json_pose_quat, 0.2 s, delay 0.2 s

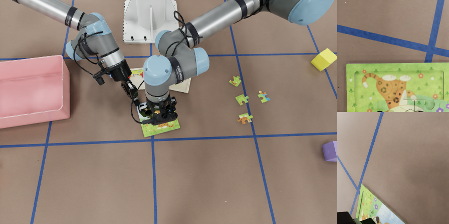R 444 -68 18, 60 38 -71, -60 -37 -71, 0. L 499 13 18, 0 0 -100, 23 -97 0, 51. Camera 849 2 815, -41 6 -91, 6 100 4
{"right": {"position": [0.444, -0.068, 0.018], "rotation": [0.336, -0.808, 0.448, -0.184], "gripper": 0.000}, "left": {"position": [0.499, 0.013, 0.018], "rotation": [0.001, -0.993, -0.114, 0.000], "gripper": 0.051}}

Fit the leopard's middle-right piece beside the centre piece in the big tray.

{"right": {"position": [0.444, -0.069, 0.018]}, "left": {"position": [0.497, 0.059, 0.069], "rotation": [0.000, -0.994, -0.111, 0.000]}}
